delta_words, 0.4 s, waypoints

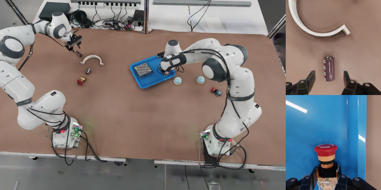R 203 1165 806, 1 100 0, 91 0 42, 36. L -573 1100 997, 2 100 -2, -66 0 -75, 54. Camera 1182, 0 89 45, 100 0 0

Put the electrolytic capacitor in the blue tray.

R near 2 tipaway 0 close 36 L left 2 down 4 away 7 tipaway 1 cw 1 tipleft 1 close 1
